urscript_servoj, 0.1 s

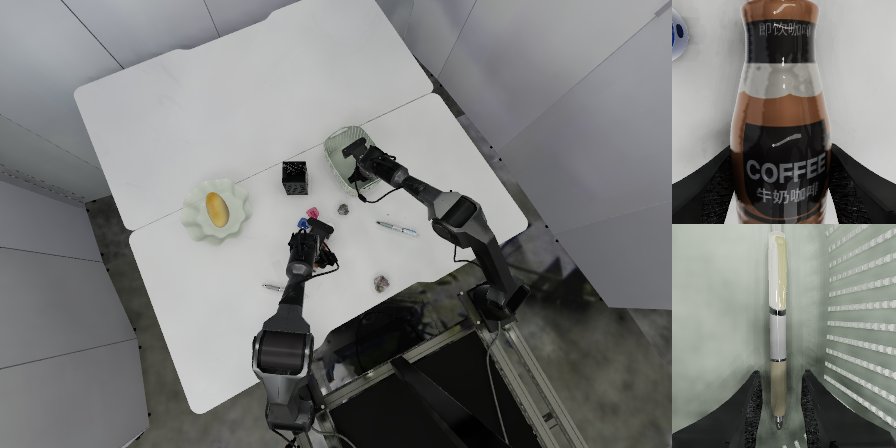R joints 20 145 -120 -17 62 19, 521 -176 28, 25 -18 -95, 10 -97 21, 24. L joints -31 119 -78 -2 50 22, 336 101 32, -1 -5 -100, -78 -63 4, 56. Camera 204 111 924, 21 -12 -97, -43 -90 2
servoj([0.3404, 2.5224, -2.1026, -0.2975, 1.0785, 0.3340]) # right
rq_move(192) # right
servoj([-0.5432, 2.0818, -1.3542, -0.0419, 0.8762, 0.3915]) # left
rq_move(110) # left

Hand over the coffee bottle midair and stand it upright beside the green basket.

servoj([0.3443, 2.5220, -2.1019, -0.2964, 1.0808, 0.3334]) # right
rq_move(188) # right
servoj([-0.5456, 2.0574, -1.3596, -0.0425, 0.9001, 0.3890]) # left
rq_move(217) # left
